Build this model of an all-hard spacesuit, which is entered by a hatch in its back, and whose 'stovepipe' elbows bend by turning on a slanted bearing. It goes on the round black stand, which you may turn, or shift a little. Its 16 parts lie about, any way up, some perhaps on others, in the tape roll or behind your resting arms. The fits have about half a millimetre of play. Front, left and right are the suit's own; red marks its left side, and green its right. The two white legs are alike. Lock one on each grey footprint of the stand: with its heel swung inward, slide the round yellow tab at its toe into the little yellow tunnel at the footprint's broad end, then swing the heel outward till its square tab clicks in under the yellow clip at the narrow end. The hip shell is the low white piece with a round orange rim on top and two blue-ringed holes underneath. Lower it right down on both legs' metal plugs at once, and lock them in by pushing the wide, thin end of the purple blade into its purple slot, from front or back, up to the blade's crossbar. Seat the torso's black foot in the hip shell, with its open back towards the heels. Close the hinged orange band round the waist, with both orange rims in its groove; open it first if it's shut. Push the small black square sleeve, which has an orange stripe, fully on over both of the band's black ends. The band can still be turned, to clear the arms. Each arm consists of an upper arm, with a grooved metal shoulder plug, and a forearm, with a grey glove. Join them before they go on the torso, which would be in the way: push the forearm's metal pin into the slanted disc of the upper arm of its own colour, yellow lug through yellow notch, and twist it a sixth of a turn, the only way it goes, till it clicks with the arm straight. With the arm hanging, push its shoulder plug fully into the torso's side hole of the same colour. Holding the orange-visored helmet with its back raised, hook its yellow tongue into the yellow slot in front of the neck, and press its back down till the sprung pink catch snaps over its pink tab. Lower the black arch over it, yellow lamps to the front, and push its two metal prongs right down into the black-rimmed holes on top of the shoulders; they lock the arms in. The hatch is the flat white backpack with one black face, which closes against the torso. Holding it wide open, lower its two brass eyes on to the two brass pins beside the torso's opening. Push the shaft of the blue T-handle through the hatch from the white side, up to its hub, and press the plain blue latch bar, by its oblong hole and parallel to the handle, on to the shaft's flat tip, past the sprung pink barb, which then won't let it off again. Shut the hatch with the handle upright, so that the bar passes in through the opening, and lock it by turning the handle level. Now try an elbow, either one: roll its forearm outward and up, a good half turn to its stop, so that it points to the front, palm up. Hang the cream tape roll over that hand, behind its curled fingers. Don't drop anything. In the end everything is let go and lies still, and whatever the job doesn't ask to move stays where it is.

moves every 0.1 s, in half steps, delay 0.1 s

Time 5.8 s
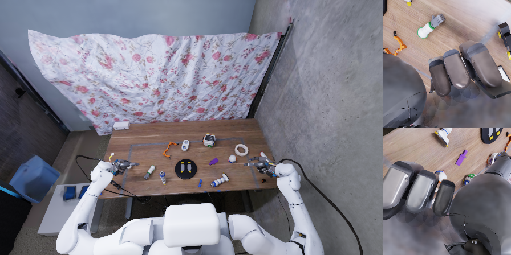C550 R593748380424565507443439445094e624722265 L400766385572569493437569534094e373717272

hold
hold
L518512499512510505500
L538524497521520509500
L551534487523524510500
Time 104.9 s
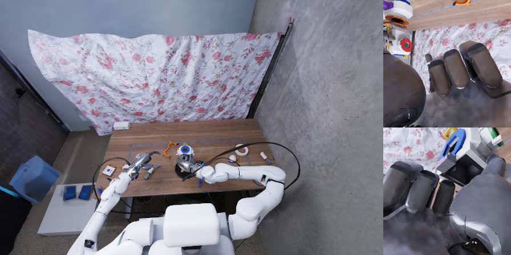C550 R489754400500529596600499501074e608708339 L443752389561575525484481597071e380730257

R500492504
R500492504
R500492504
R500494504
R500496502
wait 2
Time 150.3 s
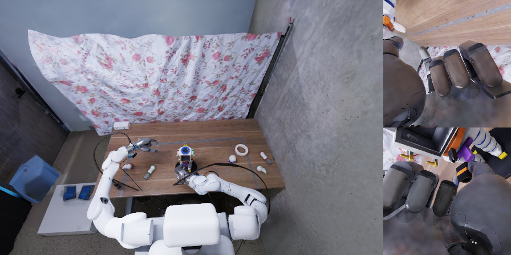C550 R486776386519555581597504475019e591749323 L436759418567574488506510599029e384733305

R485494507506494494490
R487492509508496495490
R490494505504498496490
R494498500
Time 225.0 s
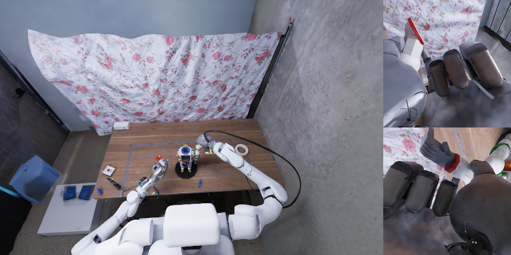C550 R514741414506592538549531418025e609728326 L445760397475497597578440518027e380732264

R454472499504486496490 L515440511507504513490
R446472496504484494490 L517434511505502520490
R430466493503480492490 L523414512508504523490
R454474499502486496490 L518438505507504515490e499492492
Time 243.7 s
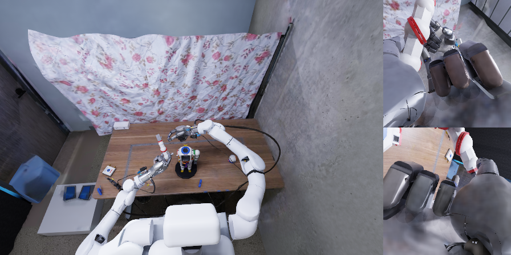C550 R462726414426533441525433430042e583708357 L454740397498486599580440493027e384739264

R487512491490498499500
R489512491492498499500
R488512493492500499500
R488512493492500499500
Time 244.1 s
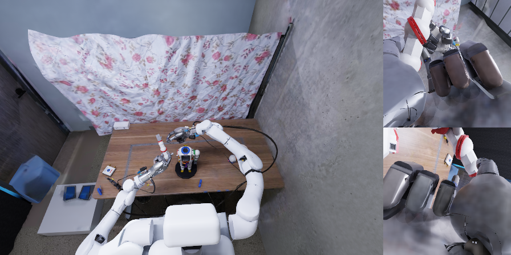C550 R460728412427529439526429435042e580708358 L454740397498486599580440493027e384739264

R488512493492500497500
R490510493494498500500
R494506496
R498504500
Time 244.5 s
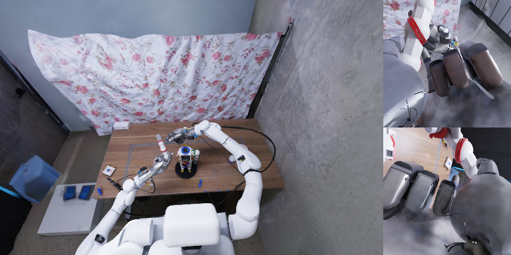C550 R459729411427527437526426438042e579708358 L454740397498486599580440493027e384739264

hold
hold
hold
hold
hold
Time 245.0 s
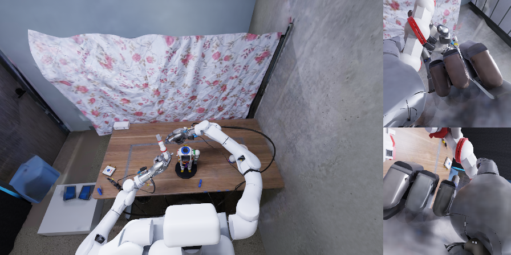C550 R459730411427527437526426438042e579708358 L454740397498486599580440493027e384739264

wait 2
R487504491498502498500
R477508484496502498500
R475506478
R481506483
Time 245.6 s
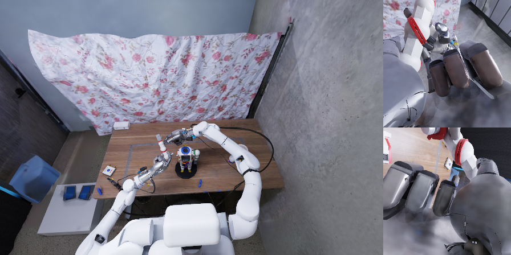C550 R455731409427527437525425439042e577709358 L454740397498486599580440493027e384739264

R485504485
R485502485
R489502489
R491502489
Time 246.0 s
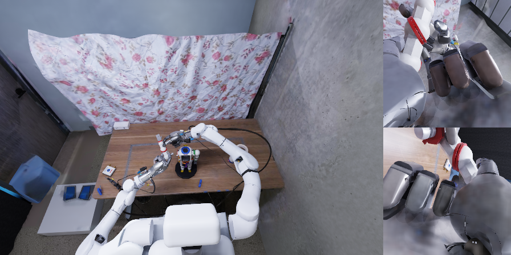C550 R453732407427527437525425439042e576710358 L454740397498486599580440493027e384739264

R491502491
R490498493498500500486
R490496497498500500486
R494494502500500500485
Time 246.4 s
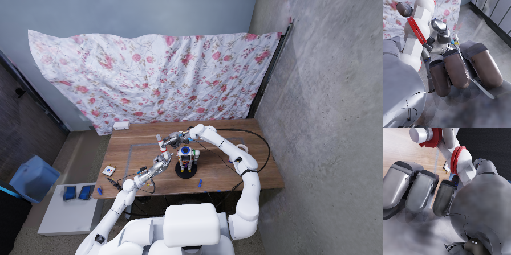C550 R451733405427526437525424440030e575711358 L454740397498486599580440493027e384739264

R498494502502500500491
R500498504502502500476
R500498504502502500476
R502498502500502500476
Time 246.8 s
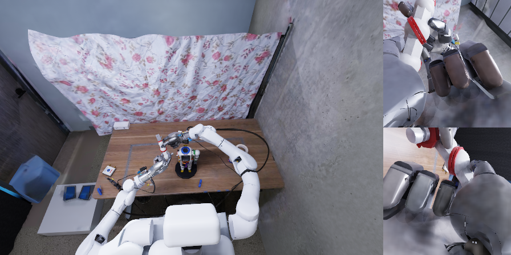C550 R450732405427526437525425439026e575711358 L454740397497486599580440494027e384739264

R502498502
R502498502
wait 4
L500500498500500500514
L500500500500500500507
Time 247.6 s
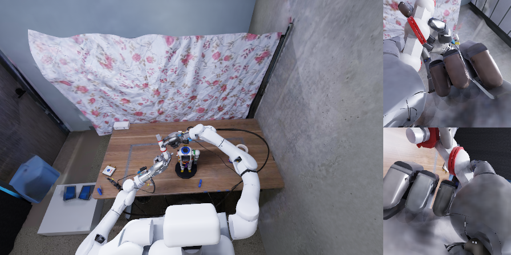C550 R450732405427526437525425439026e575711358 L454739397497486599580440493027e384739264

L496498498500500500520
L492496497500500500516
L493492483500500500508
L496490472
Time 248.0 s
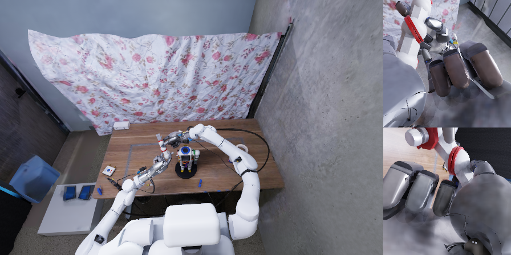C550 R451732406426527438524425439026e575711358 L454738396498485599580440492045e384738262

L496492470
L496494476
L495496480
L495500490
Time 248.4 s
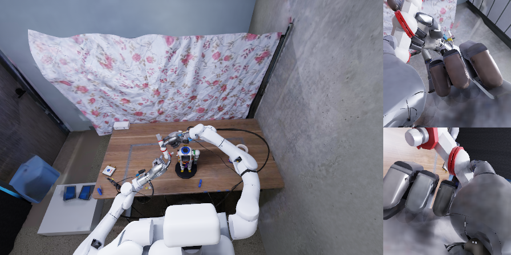C550 R451732406426526438524425439026e575711358 L454736390499485599580440492045e383736258

L495500492
L497498490
L497498488
L497498488
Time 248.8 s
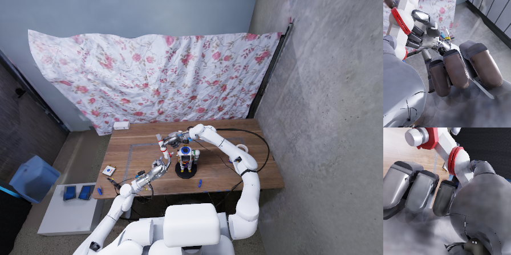C550 R451732405426526438524425439026e575711358 L454735388499485599580440492045e383734255

L495498488
L494498494
L496502500
L496502502
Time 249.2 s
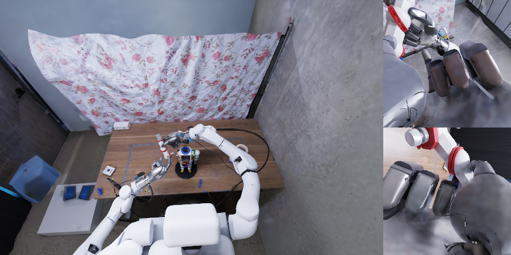C550 R451732405426526438525425439026e575711358 L454734386499485599580440492045e383733253

L496502502
L496502502
L496502504
L496502502
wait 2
R500494506488502501490 L499494480500498494500
R497486510474506500490 L501488458501498490500
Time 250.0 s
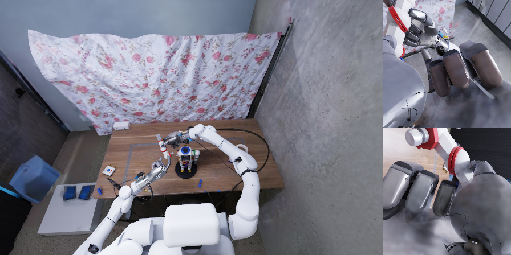C550 R450732405426524437525422442026e574710359 L454734385497485599579439493045e384734251

R501474516470510500490 L505494460501496480500
R503464518472512502490 L506502474504496472500
R505468518472512504490 L507512484504496466500
R507476515472512504490 L507512490504494466500
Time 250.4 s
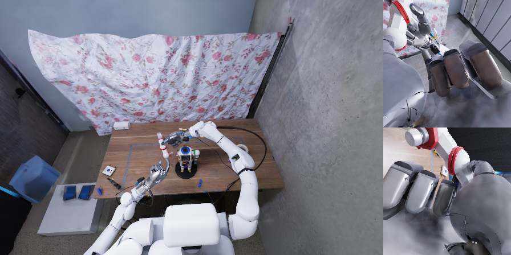C550 R451727407422509438522411460026e570709360 L454733379491483598567426493045e390739246

R505490508472512504490 L509512493502494466500
R504500504470512506490 L509510491504496466500
R502518500469512508490 L508508495504496466500
R500528498471512510490 L506508498504494466500
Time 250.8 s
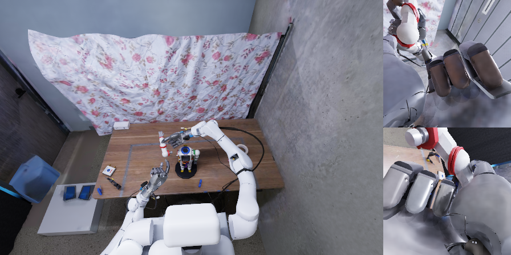C550 R451727407416491446524405479026e569712359 L454735377482484597545411494045e400749245

R500524496477510508490e511526489 L503502512503496478500
R500516496485506507490e514510495 L502500522501498490500
R504516504494504502490 L498494524
R502512502494504502490 L499496518502500496500e490506525
